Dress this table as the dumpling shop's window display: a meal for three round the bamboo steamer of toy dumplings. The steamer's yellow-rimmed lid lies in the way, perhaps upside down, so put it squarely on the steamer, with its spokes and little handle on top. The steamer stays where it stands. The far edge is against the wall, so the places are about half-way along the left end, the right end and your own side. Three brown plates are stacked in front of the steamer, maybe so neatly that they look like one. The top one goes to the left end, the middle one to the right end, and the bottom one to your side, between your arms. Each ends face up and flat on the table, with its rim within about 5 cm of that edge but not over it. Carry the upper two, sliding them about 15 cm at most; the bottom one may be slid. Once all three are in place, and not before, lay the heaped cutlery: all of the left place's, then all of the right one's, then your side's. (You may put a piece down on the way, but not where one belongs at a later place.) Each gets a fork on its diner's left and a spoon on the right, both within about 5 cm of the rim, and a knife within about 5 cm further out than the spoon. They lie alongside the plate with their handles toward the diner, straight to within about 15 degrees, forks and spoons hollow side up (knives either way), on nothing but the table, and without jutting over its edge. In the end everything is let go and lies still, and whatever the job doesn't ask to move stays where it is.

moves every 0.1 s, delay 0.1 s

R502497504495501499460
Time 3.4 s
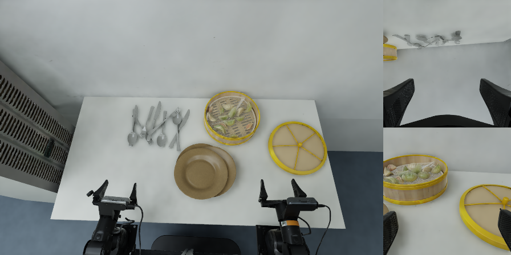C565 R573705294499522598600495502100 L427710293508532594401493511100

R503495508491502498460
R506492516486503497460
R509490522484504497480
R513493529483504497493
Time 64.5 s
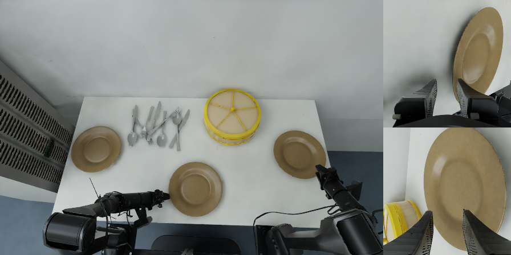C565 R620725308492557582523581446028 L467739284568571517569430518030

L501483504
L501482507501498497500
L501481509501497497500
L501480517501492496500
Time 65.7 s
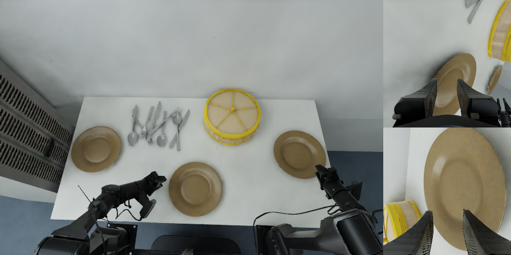C565 R620725308492557582523581446028 L464729301562568538548428550030

L494496537494475493500
L494497537494475493500
L493497537494475493500
L493498536494475493500
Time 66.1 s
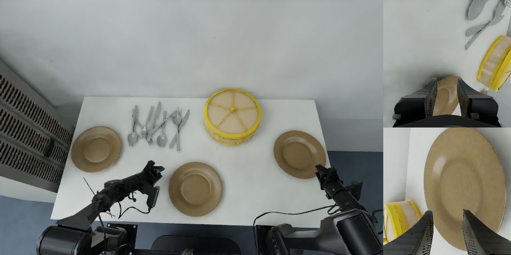C565 R620725308492557582523581446028 L462730312553569549526432568030

L493498535494475494500
L493499535495475494500
L493498535495475494500
L492498535495475494500
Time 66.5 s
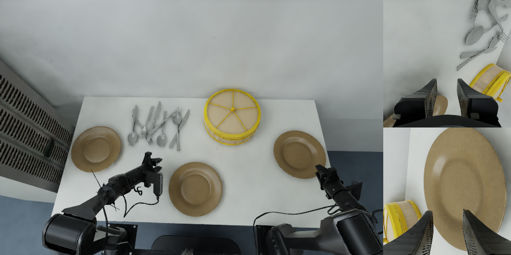C565 R620725308492557582523581446028 L459732322542571556503437578030

L492497535495476495500
L492496534495476494500
L492495534495475494500
L493493535494475494500
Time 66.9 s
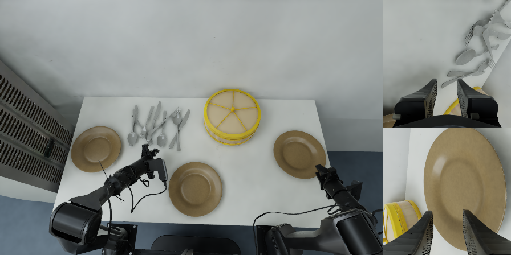C565 R620725308492557582523581446028 L456733331529574560480443580030

L493492535494476494500
L493491534494477493500
L493490534494477492500
L493489533493477491500
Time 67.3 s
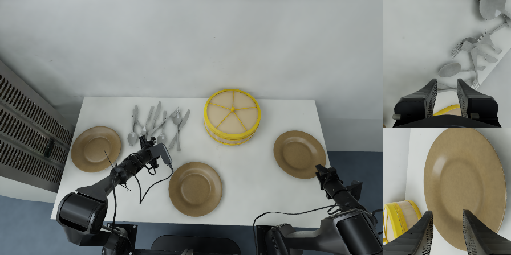C565 R620725308492557582523581446028 L453732341516578560457451576030

L493489533492477491500
L492489533492478490500
L491489533492478490500
L488488532492477489500
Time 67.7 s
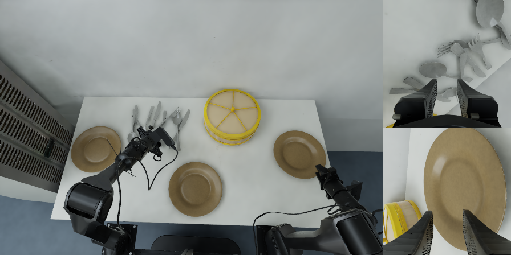C565 R620725308492557582523581446028 L451731351509583555436463567030

L487488531492477489500
L486488531492478488500
L486489530492478488500
L484490529492479488500
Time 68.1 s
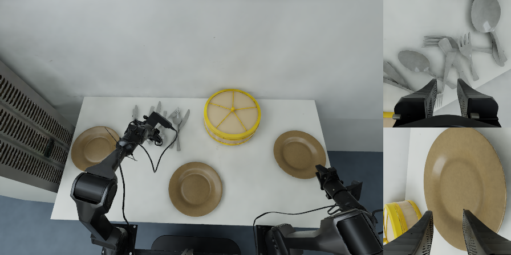C565 R620725308492557582523581446028 L447729360505588547418477552030

L482491528492479488500
L480493526492480488500
L481495523493481489500
L484496518494485491500
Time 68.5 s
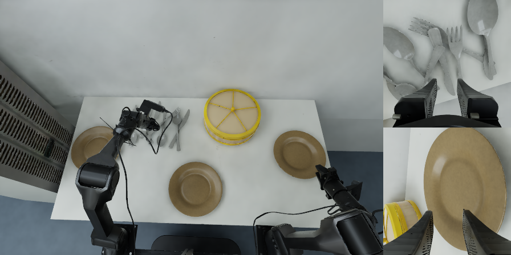C565 R620725308492557582523581446028 L442729367505592538406491534030

L489499514497490494500
L492502510499493495500
L494502509500495496500
L495501509501496497500
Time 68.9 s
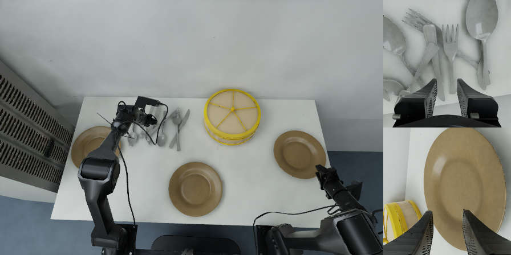C565 R620725308492557582523581446028 L439732369506594533403497526030

L495500509502496497500
L495500509502496497500
L495499510502496497500
L496498511503497498500
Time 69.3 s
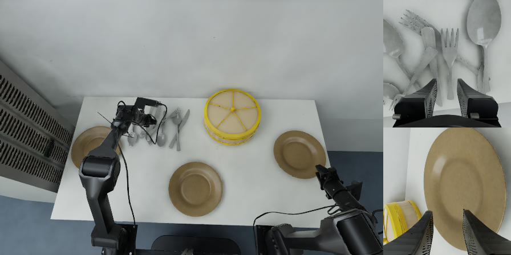C565 R620725308492557582523581446028 L438735369506595531403499523030

L497495511503498498500
L497492510504498498500
L497490509504498498500
L498490509504499499500
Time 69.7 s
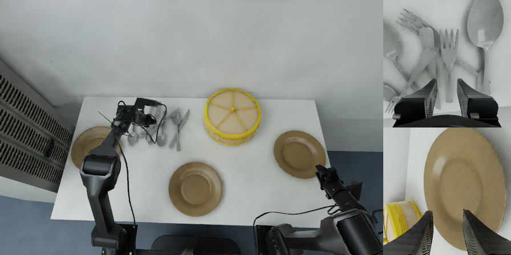C565 R620725308492557582523581446028 L438736370506595530403499522030

L498490509504499499500
L498490509504499499500
L498492507503499499500
L498494505
L500496503
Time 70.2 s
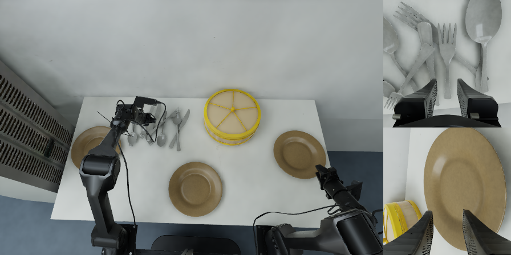C565 R620725308492557582523581446028 L437735371506594532402499521030

L500498502
L500498501
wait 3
L500506501501500500494
L500513502501500500494
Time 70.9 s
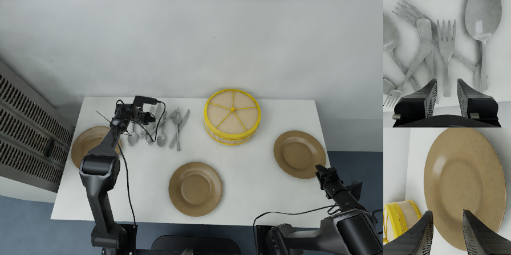C565 R620725308492557582523581446028 L437734372507594534402499521028

L500518501
L500522498
L499523495
L500519495
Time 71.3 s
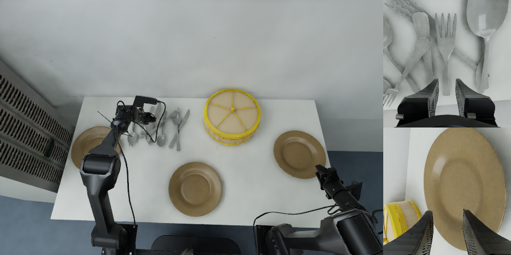C565 R620725308492557582523581446028 L437737374507593536402499520025

L500517495
L500517495
L500519495
L500520494
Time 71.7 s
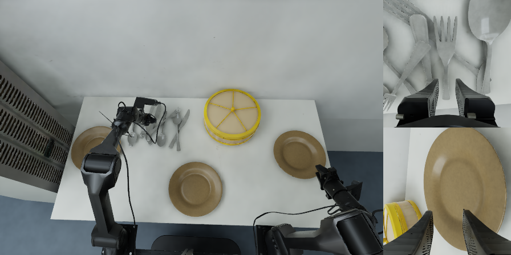C565 R620725308492557582523581446028 L437740374507593537402499520025

L500518494
L500515494
L500512495
L500510495
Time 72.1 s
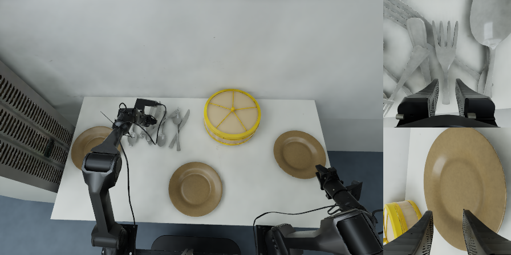C565 R620725308492557582523581446028 L437742374507593536402499520025

L500510494
L500509494
L500509494
L500508495
L500506497
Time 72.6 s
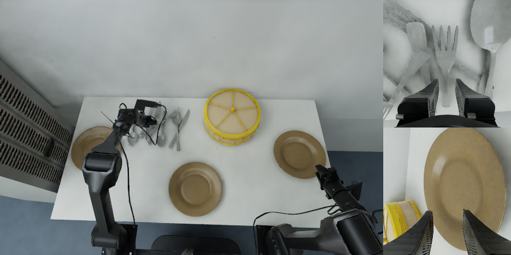C565 R620725308492557582523581446028 L437743373507593535402499521025

L501503499
hold
hold
hold
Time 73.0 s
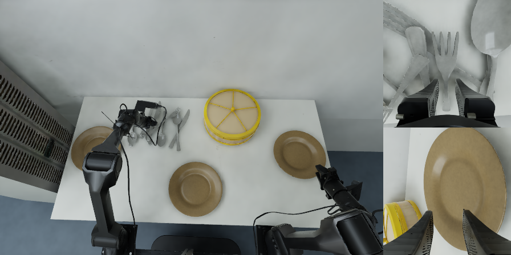C565 R620725308492557582523581446028 L437744372507594534402499521025

L500499500500500500475
L500499500500500500475
L500500500500500500490
L500500500500500500495
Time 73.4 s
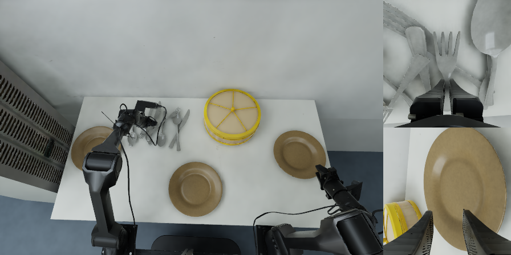C565 R620725308492557582523581446028 L437744372507594534402499521006

L500500500500500500495
L500499500500500500495
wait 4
L500486499
L500472499
L497463499500497500495
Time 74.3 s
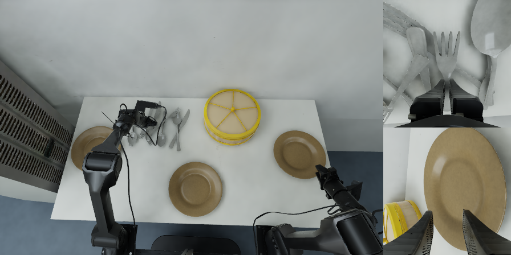C565 R620725308492557582523581446028 L437743371507594533402500521006

L493458502501494499495
L484467505502486499495
L476478506501480500495
L470487506501476500495
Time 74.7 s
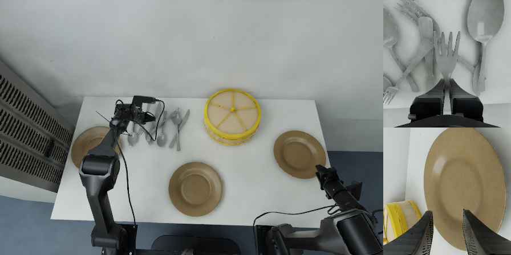C565 R620725308492557582523581446028 L435734372504594534400501510006

L468491507501474500495
L468494507502474499495
L469496507502474499495
L469498506502474500495
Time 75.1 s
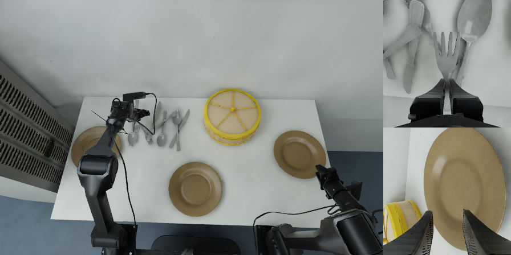C565 R620725308492557582523581446028 L426732374495594535402502482006

L469499505502474500495
L469498505503473500495
L469498505503473500495
L469498504503473500495
